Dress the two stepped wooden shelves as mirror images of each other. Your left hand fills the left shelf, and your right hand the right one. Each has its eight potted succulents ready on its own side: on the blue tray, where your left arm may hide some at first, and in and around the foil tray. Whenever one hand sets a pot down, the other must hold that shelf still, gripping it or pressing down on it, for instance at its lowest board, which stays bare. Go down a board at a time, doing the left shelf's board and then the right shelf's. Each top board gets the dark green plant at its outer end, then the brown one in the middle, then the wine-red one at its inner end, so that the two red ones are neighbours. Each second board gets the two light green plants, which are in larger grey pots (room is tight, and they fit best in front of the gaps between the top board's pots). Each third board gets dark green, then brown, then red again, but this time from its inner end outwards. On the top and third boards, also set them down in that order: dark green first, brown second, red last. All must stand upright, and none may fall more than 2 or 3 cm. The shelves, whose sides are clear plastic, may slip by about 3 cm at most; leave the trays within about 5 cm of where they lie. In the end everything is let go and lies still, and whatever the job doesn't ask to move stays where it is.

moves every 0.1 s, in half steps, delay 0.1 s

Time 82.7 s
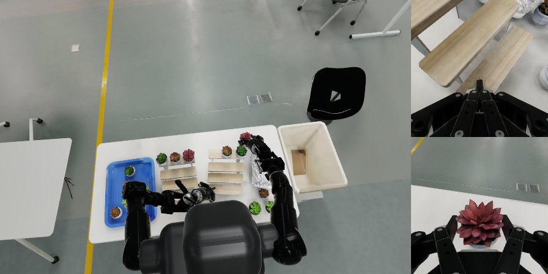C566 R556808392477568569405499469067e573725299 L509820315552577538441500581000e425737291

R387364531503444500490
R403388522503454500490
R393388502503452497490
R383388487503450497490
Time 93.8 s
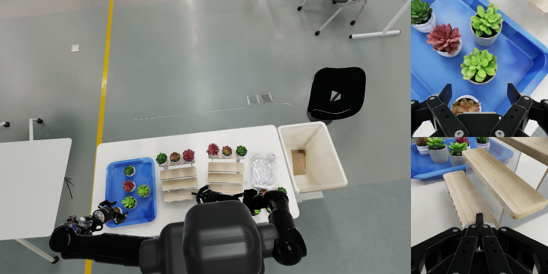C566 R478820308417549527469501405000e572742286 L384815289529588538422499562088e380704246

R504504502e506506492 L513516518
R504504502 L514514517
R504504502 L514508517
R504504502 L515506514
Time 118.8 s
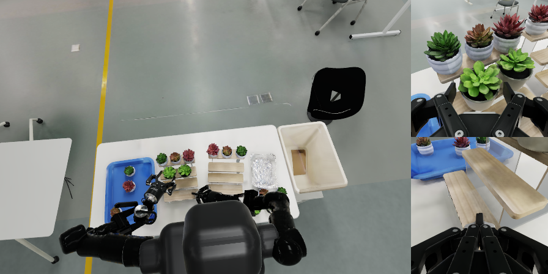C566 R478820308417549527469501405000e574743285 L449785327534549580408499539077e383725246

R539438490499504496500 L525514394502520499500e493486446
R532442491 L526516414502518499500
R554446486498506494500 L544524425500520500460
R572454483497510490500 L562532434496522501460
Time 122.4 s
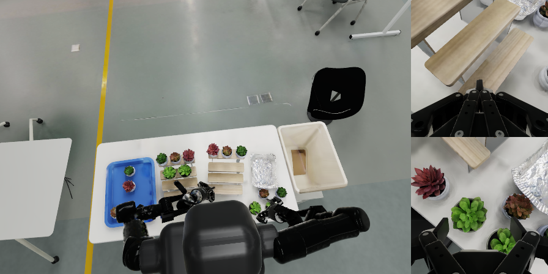C566 R572811289469589534428501431088e621699262 L508819315551577539439499580000e419753272

R590512479487518490500 L503510500e503490516
R581516481488516492500 L503508500e503490516
R571518484489516493500 L503508500
R562518486490514495500 L501506502
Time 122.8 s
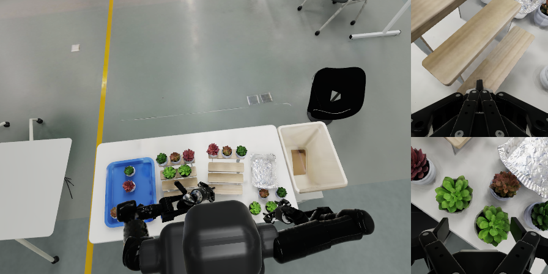C566 R582812287475592531424501435088e622697261 L508820315551577539440499580000e419752273

R553518489490512495500 L500506503
R543516489493510495500 L500504503
R532516494495508497500
R522518495496508498500
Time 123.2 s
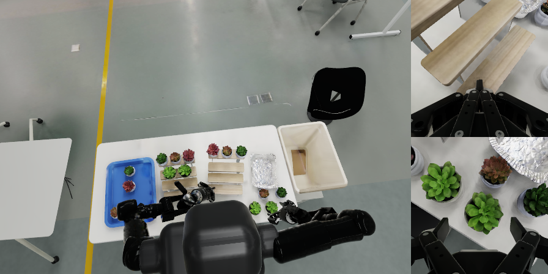C566 R588814287478593529422501438088e622696260 L508820315551577539440499580000e419752274

R513518497497506500500
R504520499
R500520500
R498520501
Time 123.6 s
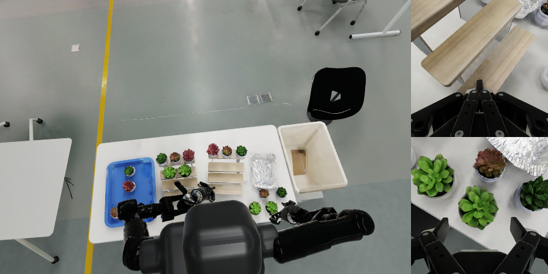C566 R590816286479594528421501439088e622697261 L509820316551576539440499580000e420752274

R497516500
R497512500
R494508500
R494506500
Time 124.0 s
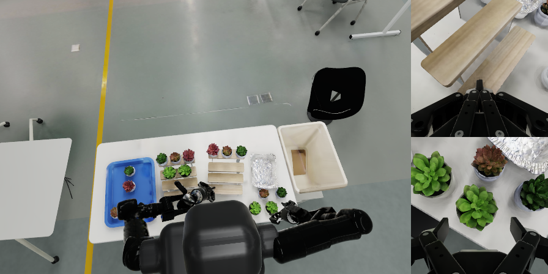C566 R591818287479594528421501439088e622699261 L509820316551576539440499580000e420751274

R493504498
R493502498
R495502497
hold
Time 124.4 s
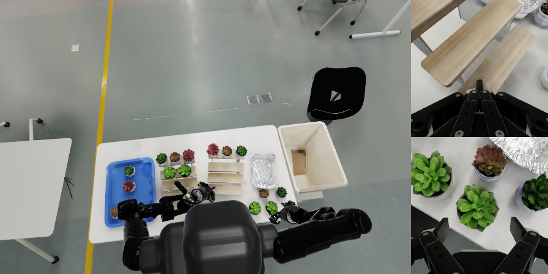C566 R590818286479594528420500439088e622699261 L509820316551576539440499580000e420751274

hold
hold
R500498503
R500498503
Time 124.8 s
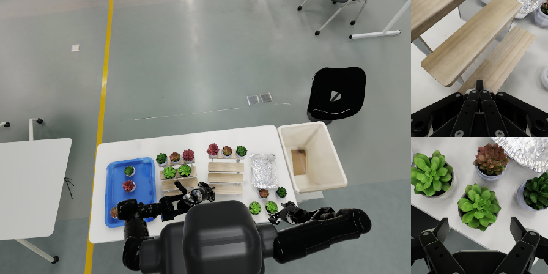C566 R590819286479594528420500440088e621700262 L509820316551576539440499580000e420751274

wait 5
R500514506
R495530510499500498500
R493546514
R488556513
R489556512
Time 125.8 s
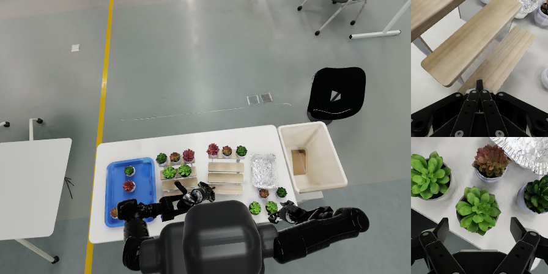C566 R589822288479594528420500440088e621702263 L509820316551576539440499580000e420751274

R489552512
R489544509
R491536508
R492530507
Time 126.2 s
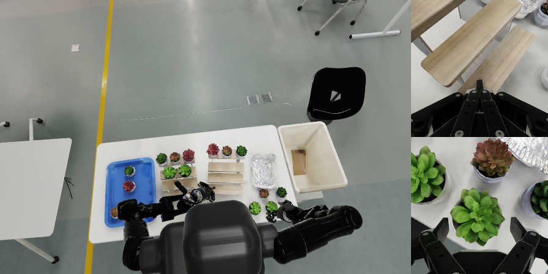C566 R588827289479594528420500440088e619707265 L509820316551576539440499580000e420751274

R494524505
R494518502
R496512501
R496508501498502501477
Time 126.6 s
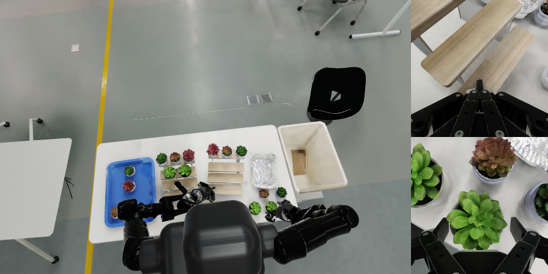C566 R588829290480594528420501440088e619709266 L509820316551576539440499580000e420751274

R497506500498502501477
R496506498498502501485
R497504497498500501495
R497504497499500498495
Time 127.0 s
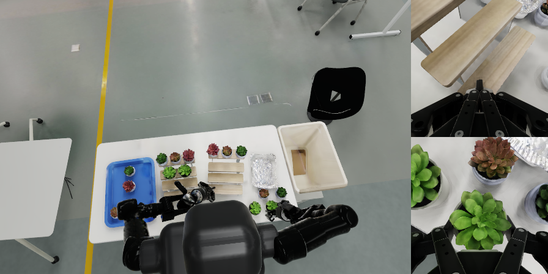C566 R588829290479594528420500440070e618710266 L509820316551576539440499580000e420751274

R499504496499500498495
R499486496499500498487
R497470497
R493440501
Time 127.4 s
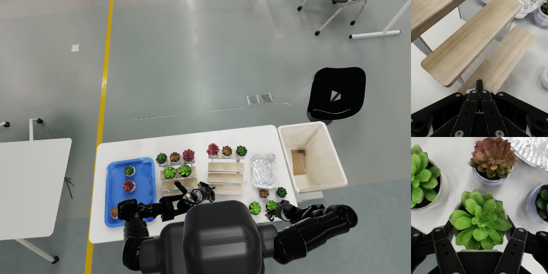C566 R588830290479594528420500440070e619709266 L509820316551576539440499580000e420751274

R493414511
R484388524500502500490
R473370536
R449360554503506500490
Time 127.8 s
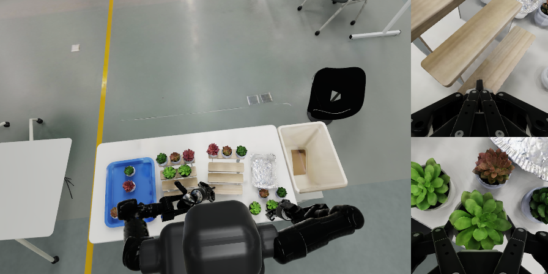C566 R586822290480594527420500440070e620703265 L509820316551576539440499580000e420751274

R429356568503506500490
R439386558
R432404559
R428420557500504500490
